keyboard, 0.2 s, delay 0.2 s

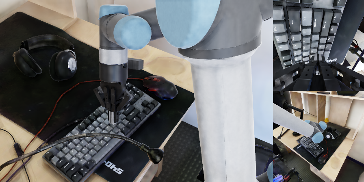R -64 785 648, -2 86 -51, 82 -28 -50, 1. Camera 852, 0 72 69, 100 0 0

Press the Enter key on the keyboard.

> d7 w9 x1
